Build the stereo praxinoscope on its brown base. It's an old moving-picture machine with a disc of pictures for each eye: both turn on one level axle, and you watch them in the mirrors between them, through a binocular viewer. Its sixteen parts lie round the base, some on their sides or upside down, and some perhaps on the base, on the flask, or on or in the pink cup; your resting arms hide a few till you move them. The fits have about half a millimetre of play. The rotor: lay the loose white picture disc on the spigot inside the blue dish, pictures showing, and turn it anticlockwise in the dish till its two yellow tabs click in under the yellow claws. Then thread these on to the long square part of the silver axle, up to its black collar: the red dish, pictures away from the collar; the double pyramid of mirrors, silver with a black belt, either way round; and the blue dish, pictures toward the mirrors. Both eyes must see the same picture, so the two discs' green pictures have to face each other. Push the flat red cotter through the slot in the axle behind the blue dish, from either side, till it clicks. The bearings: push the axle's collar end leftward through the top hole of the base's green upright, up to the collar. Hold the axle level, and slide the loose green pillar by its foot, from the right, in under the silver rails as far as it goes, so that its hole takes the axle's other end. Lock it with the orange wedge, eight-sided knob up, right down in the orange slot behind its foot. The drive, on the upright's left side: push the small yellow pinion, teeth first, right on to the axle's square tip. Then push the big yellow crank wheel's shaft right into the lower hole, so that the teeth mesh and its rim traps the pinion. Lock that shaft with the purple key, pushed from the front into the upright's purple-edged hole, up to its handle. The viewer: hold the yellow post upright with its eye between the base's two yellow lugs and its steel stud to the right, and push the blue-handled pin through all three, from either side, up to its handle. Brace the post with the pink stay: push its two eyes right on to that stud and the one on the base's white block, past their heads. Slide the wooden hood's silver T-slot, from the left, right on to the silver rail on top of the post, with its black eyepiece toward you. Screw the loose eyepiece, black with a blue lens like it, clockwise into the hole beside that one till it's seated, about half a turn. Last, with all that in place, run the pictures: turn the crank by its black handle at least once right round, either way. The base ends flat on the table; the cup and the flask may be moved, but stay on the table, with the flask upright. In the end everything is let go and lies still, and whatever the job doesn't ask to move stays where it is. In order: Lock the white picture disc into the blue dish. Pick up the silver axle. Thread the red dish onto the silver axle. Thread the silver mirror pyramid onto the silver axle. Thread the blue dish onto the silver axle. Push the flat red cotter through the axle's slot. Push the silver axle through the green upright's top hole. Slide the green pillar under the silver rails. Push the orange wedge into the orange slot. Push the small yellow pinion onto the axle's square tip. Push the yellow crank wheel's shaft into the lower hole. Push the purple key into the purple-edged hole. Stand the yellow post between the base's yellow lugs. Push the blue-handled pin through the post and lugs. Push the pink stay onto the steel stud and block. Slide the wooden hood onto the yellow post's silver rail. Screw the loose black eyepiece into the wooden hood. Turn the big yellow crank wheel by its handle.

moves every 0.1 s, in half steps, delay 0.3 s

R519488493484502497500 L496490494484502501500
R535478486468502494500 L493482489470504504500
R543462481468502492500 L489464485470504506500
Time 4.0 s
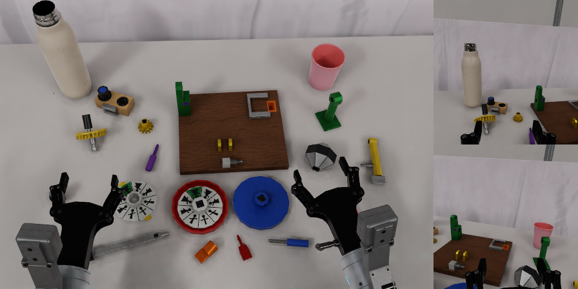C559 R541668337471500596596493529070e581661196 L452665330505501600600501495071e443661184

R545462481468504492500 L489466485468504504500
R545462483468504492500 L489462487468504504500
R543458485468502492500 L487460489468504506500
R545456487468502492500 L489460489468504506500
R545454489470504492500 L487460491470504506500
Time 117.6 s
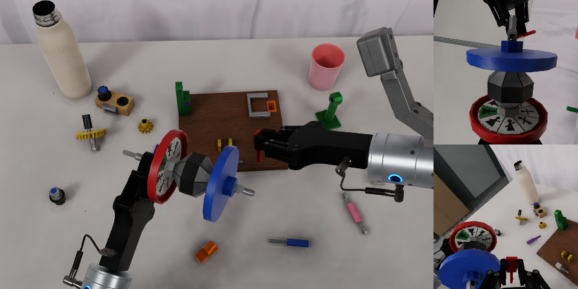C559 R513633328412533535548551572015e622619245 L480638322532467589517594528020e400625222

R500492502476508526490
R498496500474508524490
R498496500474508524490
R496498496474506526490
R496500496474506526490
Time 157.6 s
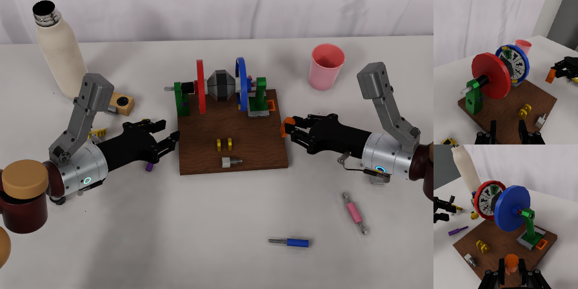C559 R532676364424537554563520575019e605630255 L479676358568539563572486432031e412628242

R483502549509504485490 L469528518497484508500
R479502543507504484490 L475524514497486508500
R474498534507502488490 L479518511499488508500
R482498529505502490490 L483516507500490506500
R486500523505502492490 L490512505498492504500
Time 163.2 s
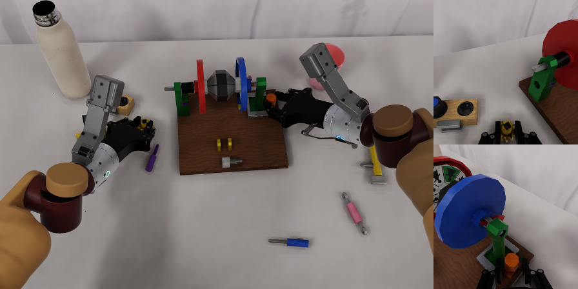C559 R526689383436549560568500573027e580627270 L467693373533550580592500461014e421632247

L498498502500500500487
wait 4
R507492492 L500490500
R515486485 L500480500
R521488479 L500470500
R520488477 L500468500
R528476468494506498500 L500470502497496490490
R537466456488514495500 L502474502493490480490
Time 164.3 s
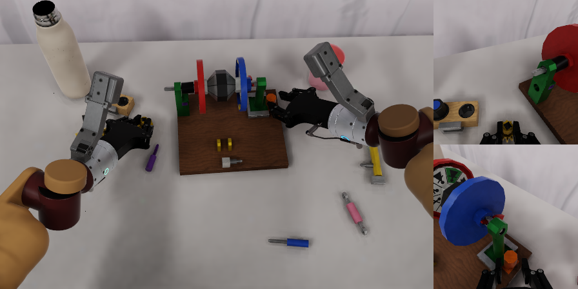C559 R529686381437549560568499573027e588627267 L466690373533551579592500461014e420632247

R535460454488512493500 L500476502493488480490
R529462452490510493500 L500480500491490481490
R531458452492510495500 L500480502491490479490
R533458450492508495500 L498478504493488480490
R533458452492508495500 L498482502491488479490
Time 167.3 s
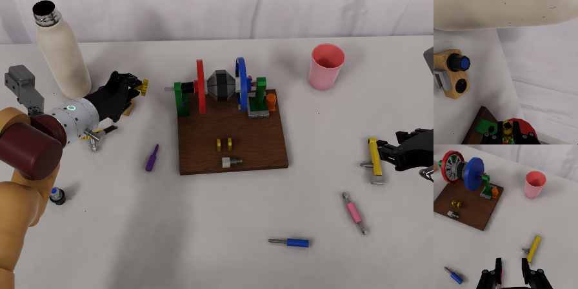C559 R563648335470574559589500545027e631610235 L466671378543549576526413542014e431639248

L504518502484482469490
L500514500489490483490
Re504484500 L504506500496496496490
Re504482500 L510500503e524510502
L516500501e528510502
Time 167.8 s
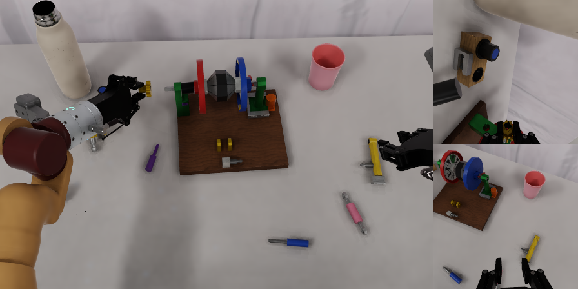C559 R563648335470574560589500545027e632608234 L467675379544549575496417556014e439643249

L516498501
L510500501
L506500500
hold
hold
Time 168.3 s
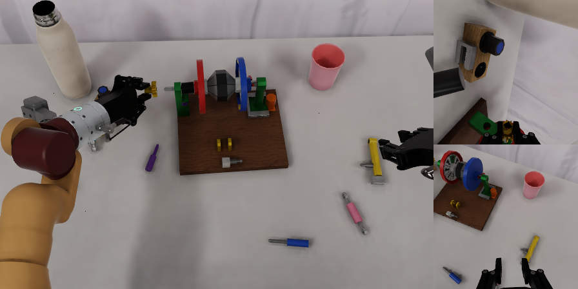C559 R563648335470574560589500545027e632607235 L470675379544549575495418556014e442644250

hold
hold
L502500498502502498490
L502498498502504498490
L506500498
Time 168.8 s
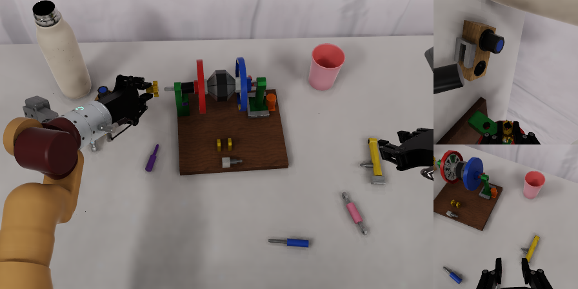C559 R563648335470574560589500545027e632606235 L470675379544549575495418556014e443644250

L508500501
L512498501
L512498501
L512498501e516504501
L512498501e516504501
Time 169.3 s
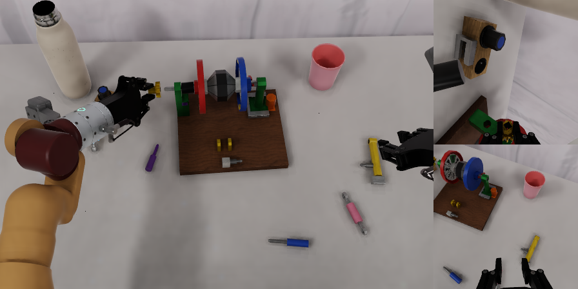C559 R563648335470574560589500545027e632606235 L472676379545548575496417556014e443645250

L512496499
L510498499
L508498501
L506500500
L506500500
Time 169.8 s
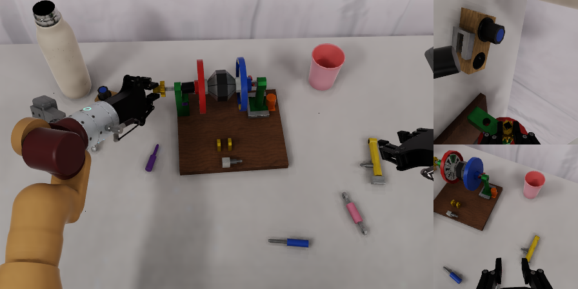C559 R563648335470574560589500545027e632606235 L473675379545549575496417556014e445645250

L506500498
L506500498
L506500498
L506500498
L506500500
L504500500
L504500498
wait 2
L496500500
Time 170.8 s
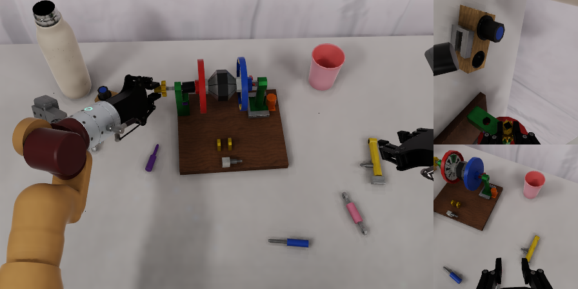C559 R563648335470574560589500545027e632606235 L474675380545548575496417556014e445645250

L490500499
L490500499
L492500499496500500490
L492500499492500499490
L494500502
L498500502
L502500502
L504498502
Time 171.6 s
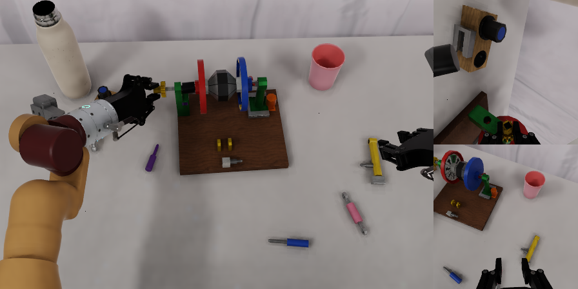C559 R563648335470574560589500545027e632606235 L474675379546550573496419558014e445644251

L504498500
L508500501
L508500503
L506500500
L504500500
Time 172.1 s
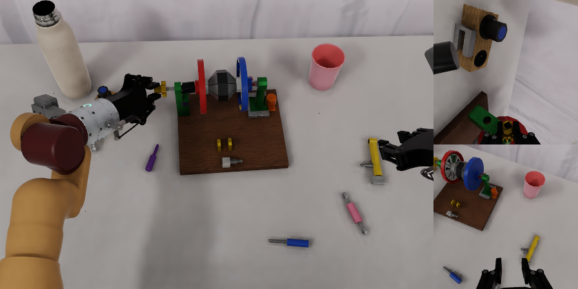C559 R563648335470574560589500545027e632606235 L474675379546550573495419559014e445644251

L504500500
L504500500
L504500500
L504500498
L504500498
L504500500
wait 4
L496500498
L490500497
L492500499
L492500499
L492500501498500500490
L494500502
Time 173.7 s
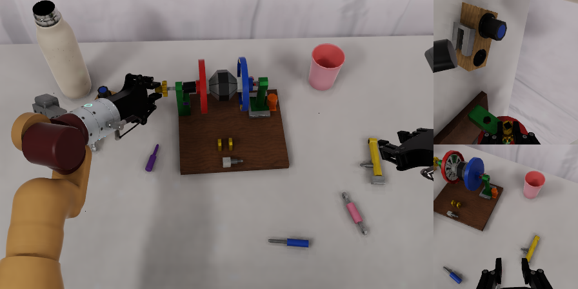C559 R563648335470574560589500545027e632606235 L474675379546550573496419558014e446644251

L498500502
L500498500
L502498500
L506500502
L508500503
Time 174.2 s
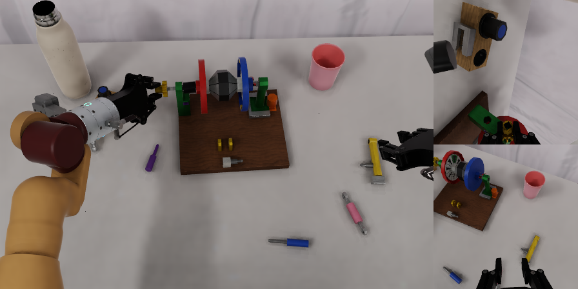C559 R563648335470574560589500545027e632606235 L474675380546551573496419559014e446643252

L508500501
L506500500
L506500500
L506500500
L506500500
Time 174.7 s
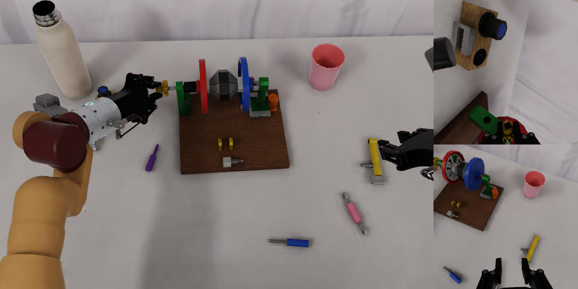C559 R563648335470574560589500545027e632606235 L475675380546551573495419559014e446644252

L504500500
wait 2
L496500500
L490500499
L492500499
L492500499496502500490
L492500499492502499490
L494500500
L498500502
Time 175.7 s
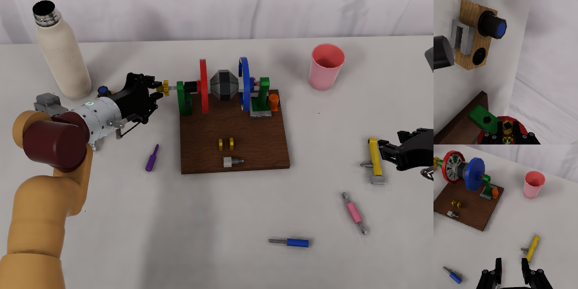C559 R563648335470574560589500545027e632606235 L475675380547551572496420560014e446643252

L500500502
L502498500
L506498500
L508500503
L508500503
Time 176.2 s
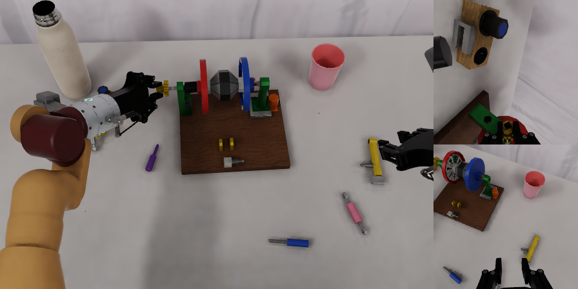C559 R563648335470574560589500545027e632606235 L475675380547553570496422562014e446642254

L504500500
hold
hold
L496500500498500500490
L490498499496500500490
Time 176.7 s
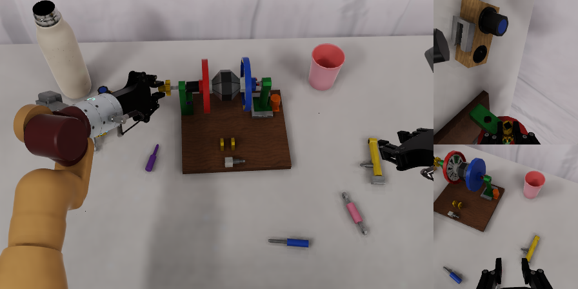C559 R563648335470574560589500545027e632606235 L476675380547553571496421562014e446642254

L490500499
L490498501514500501490
L488498501530500502490
L488500499534498502490
L488500499534498502490
L488500499534498502490
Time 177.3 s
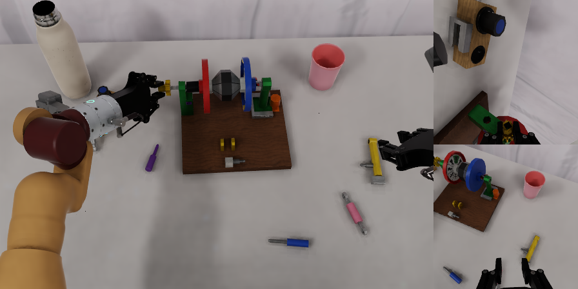C559 R563648335470574560589500545027e632606235 L476675380548546575497416554014e446644251

L488500499534498502490
L490500499534498502490
L490500499534498502490
L490502499518500501490
L490502501
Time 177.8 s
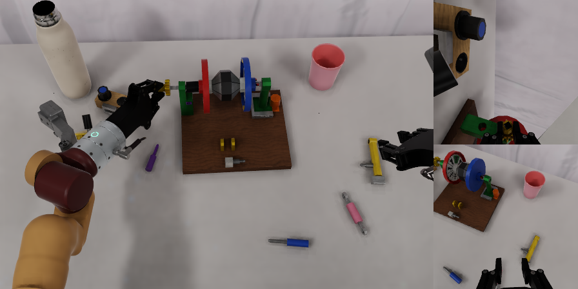C559 R563648335470574560589500545027e632606235 L476675380547520586498403524014e444650244

L488498503
L488498503
L488498501
L488498501
L490498501
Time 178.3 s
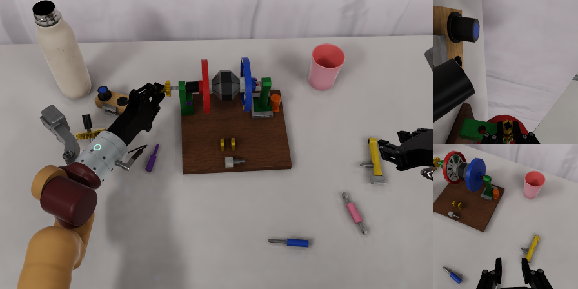C559 R563648335470574560589500545027e632606235 L476675380547514587498401517014e444651243

L492500501
L496500502
hold
hold
hold
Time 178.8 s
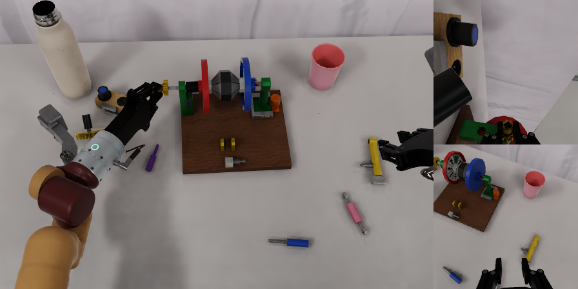C559 R563648335470574560589500545027e632606235 L475675380547513587498401516014e444651243

L498502500500498500490
L502502500
L508500499
L510498499
L510500499
L512502499
L512502499
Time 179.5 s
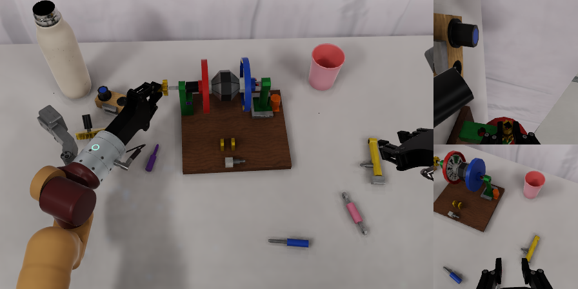C559 R563648335470574560589500545027e632606235 L475675380546513588498401516014e444651242

L510500499
L506500498
L504500498
L504500500
L504500500
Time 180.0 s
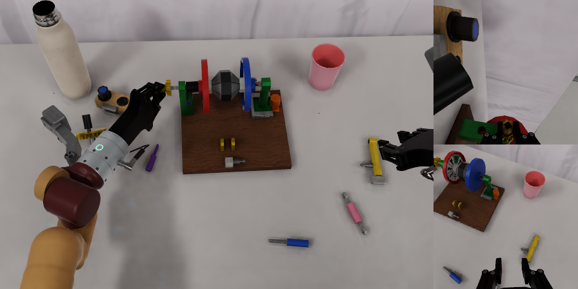C559 R563648335470574560589500545027e632606235 L476675380546514588498401516014e445651242

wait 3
L504500500
L506500500502500500490
L510500501
L514500501
L512500501
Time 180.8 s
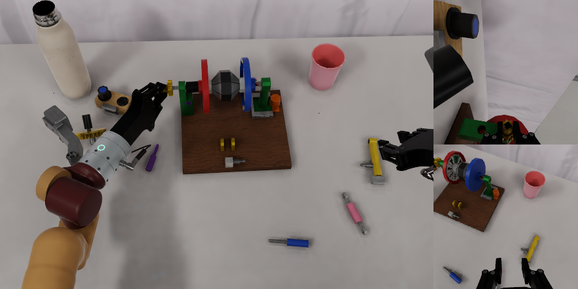C559 R563648335470574560589500545027e632606235 L477675380546513588498401516014e445651242

L508500501
L506500500
L506500500
L506500500
L506500498
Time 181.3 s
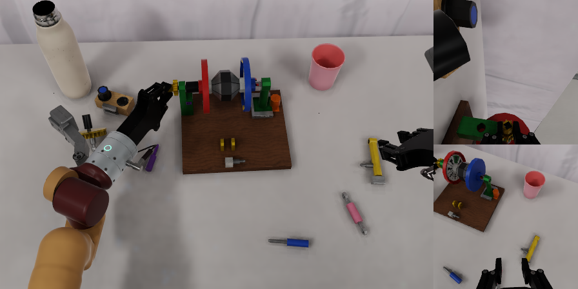C559 R563648335470574560589500545027e632606235 L480675380546513588498401515014e446651243

L506500498
L504500498
L504500498
L506500498
L504500498
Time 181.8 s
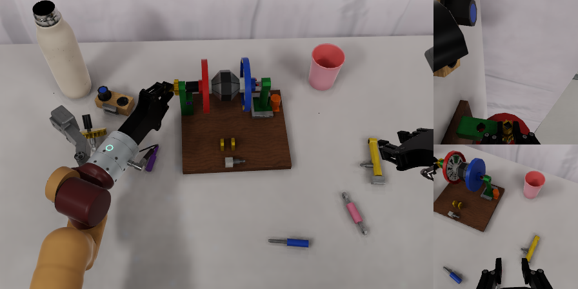C559 R563648335470574560589500545027e632606235 L480675380545513588498401515014e446652243

L504500498
L504500498
L504500498
L504500500
L504500500
L504500498
L504500498
L504500500500500500514
L504500500500500500514
L502500500500500500511
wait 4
L493500487
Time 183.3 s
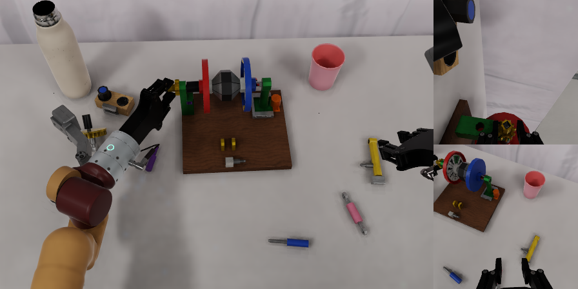C559 R563648335470574560589500545027e632606235 L480674381546512588498401515026e446652241

L488498477
L482496473
L472494474
L469484478501494516505
L467476482498492530505
L469466484500494534500
L467472484500496534500
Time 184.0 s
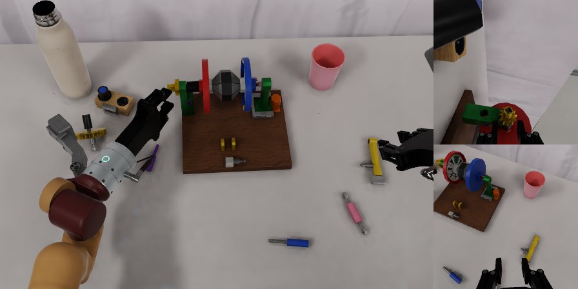C559 R563648335470574560589500545027e632606235 L478675374545516588503401517028e443655236

L463476485498496534500
L461478487498496534500
L459480489498498534500
L457484489496498534500
L455482491496498536500
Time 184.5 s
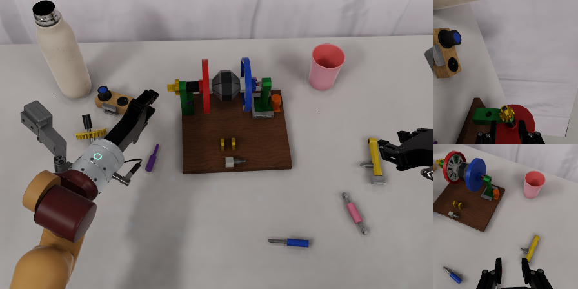C559 R563648335470574560589500545027e632606235 L471670369535532588534408520031e436654232

L456484493496500534500
L454488495494502534500
L452490495492502534500
L454490497494502534500e483482513
L456494497494504534500e485484513
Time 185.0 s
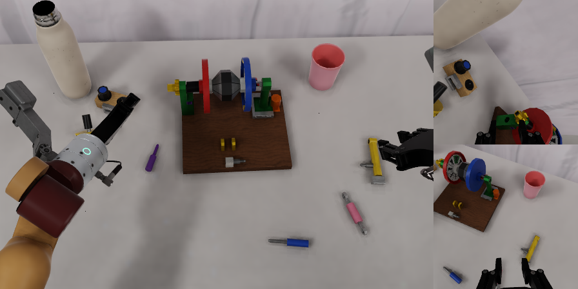C559 R563648335470574560589500545027e632606235 L462669365523548585561425526031e429650233

L456498497490506531500
L454498499490504531500
L456502501490504531500
L462506499488506531500
L462506501488508531500
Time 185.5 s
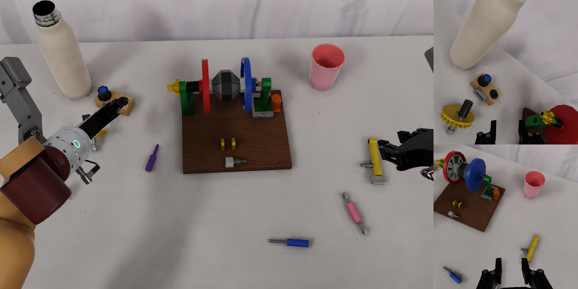C559 R563648335470574560589500545027e632606235 L452670364511561578582450528031e424645236

L466506502488508529500
L476502502493502518500
L482502505493502514500
L482508503491504517500
L482506503493504518500
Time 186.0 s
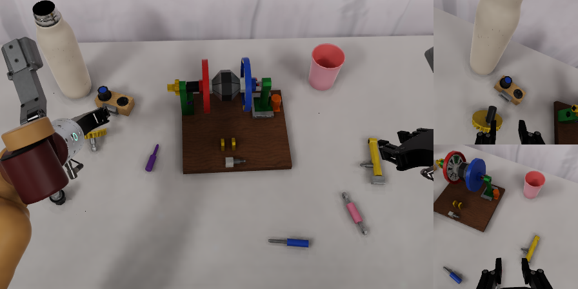C559 R563648335470574560589500545027e632606235 L446673363499571570594476525031e423640241

L488502503497502510500
L490502503495502510500
L490506503491506513500
L490508503491506515500
L488504503493502512500
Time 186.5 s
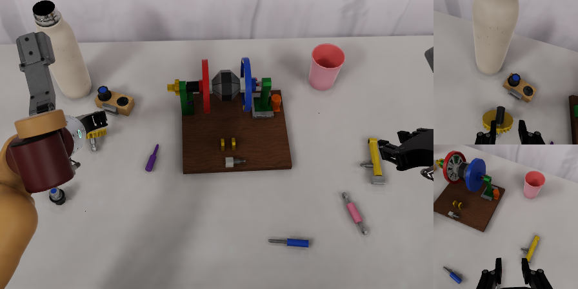C559 R563648335470574560589500545027e632606235 L443676362492576565597491522031e423637245

L492498503
L492494503
L494496504
L494496504
L494496502
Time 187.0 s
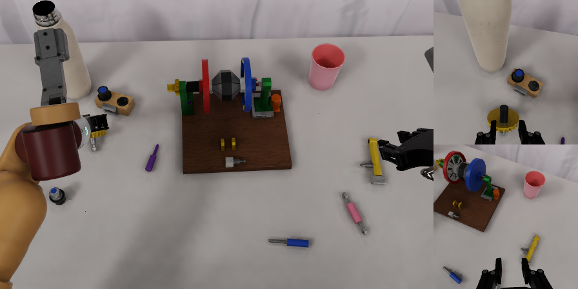C559 R563648335470574560589500545027e632606235 L443677362488578561598500519031e425636247

L496496502
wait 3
L497508508
L497516514
L497522514
L499514508
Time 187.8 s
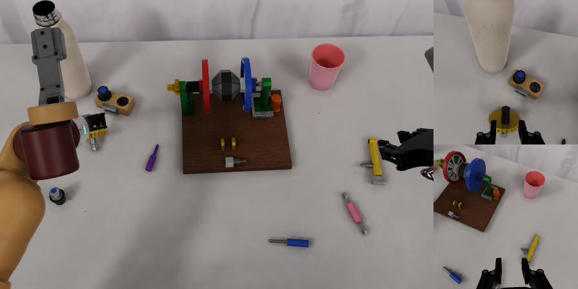C559 R563648335470574560589500545027e632606235 L442677363488578562598499519031e425636248

L498510506
L499512508
L499514508
L500512506
L500510506
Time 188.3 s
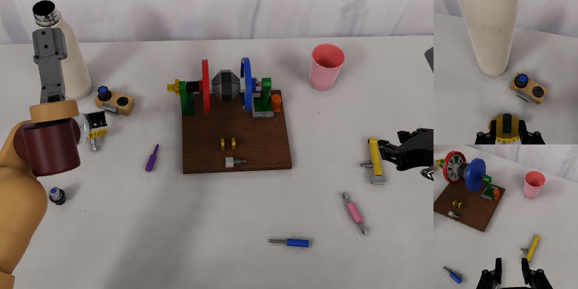C559 R563648335470574560589500545027e632606235 L441681366488578562598499520031e426635249

L500512506
L500508504500500500469
L500504500500500500469
L502502500500502500482
L502502500500502500488
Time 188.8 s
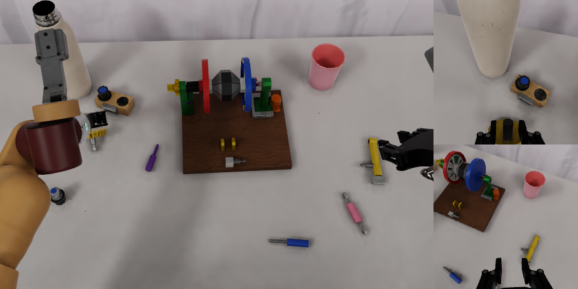C559 R563648335470574560589500545027e632606235 L441683368488578561598499520025e427634250

L500502498500500502488
L500502498500500502488
hold
hold
hold
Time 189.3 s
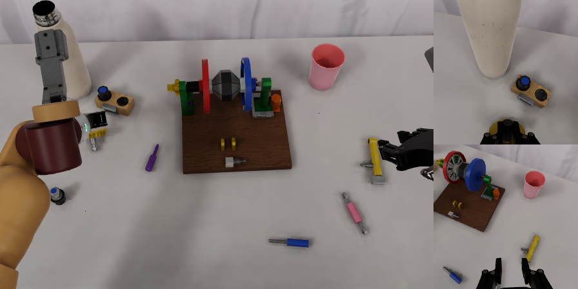C559 R563648335470574560589500545027e632606235 L441683368488578562598500519013e427634250

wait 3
L500482500
L500462500
L498444504
L496440506
L500446506509488489490
L502450506513478479490
L506464506514476475490
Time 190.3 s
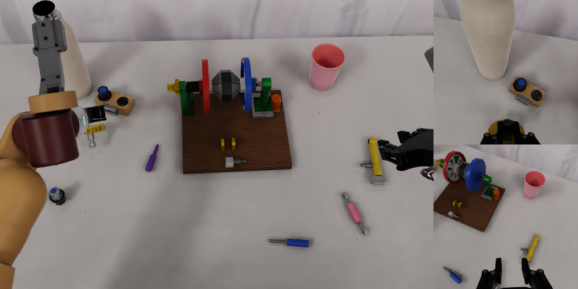C559 R563648335470574560589500545027e632606235 L441675367488578561598500519013e427634250

L507470509514474475490
L511478509514474475490
L515482511514476475490
L515490511512476475490
L515494513512476473490
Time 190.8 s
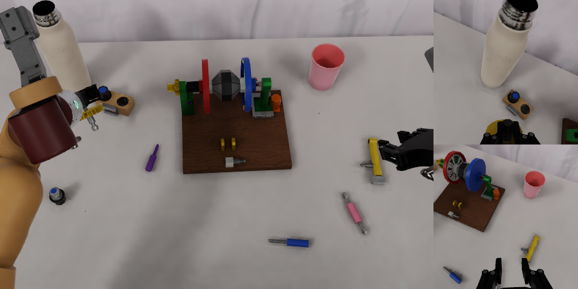C559 R563648335470574560589500545027e632606235 L442666369489573568589477539013e429637250

L517500513514478473490
L519504513514478473490
L521508513512478473490
L521512515512478473490
L519518513512478473490
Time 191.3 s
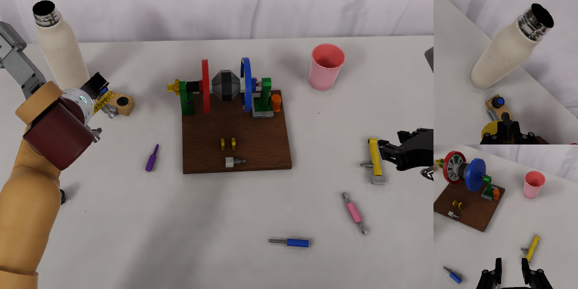C559 R563648335470574560589500545027e632606235 L447666372491567574570452552013e436642249

L521520513510480471490
L521522513510480471490
L519524513512478471490
L521530509510480471490
L519530509510482469490
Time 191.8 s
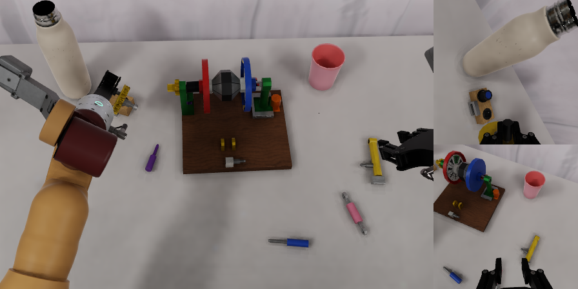C559 R563648335470574560589500545027e632606235 L454670376493560580544430557013e444647247

L519528509510480469490
L518530505510480471490
L512518503505490482490
L506518500503492484490
L508514505507488480490
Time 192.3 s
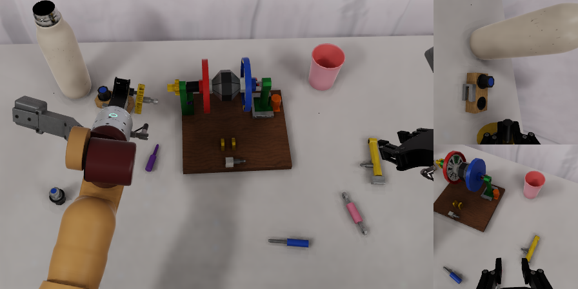C559 R563648335470574560589500545027e632606235 L460676379494553585513416553013e453651245

L510520501505488480490e502504494
L504512500503494488490e488500499
L502502502
L510498503
L514498503
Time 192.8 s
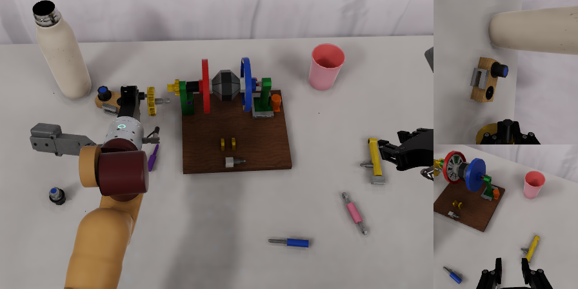C559 R563648335470574560589500545027e632606235 L462680379495550586497414550013e456652244

L514496503
L510496503e487494507
L506496502e483494507
L498496504
L498498502
